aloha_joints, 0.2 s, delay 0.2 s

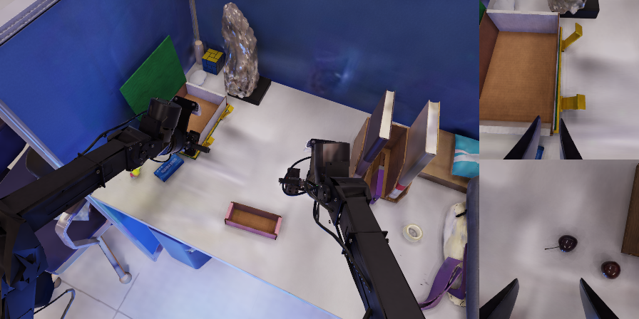R joints 14 124 104 -36 1 8, 534 -159 78, 51 13 -85, 14 -99 -7, 62. L joints -12 128 107 -23 -5 -2, 586 163 87, 68 -12 -73, -17 -99 0, 21. Camera 166 -77 747, 50 13 -86, 24 -97 0
[-0.206, 2.230, 1.872, -0.405, -0.092, -0.041, 0.24, 0.248, 2.166, 1.817, -0.621, 0.022, 0.139, 0.71]

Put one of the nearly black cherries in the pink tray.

[-0.206, 2.228, 1.871, -0.405, -0.092, -0.041, 0.25, 0.291, 2.327, 2.138, -0.888, 0.216, 0.419, 0.70]
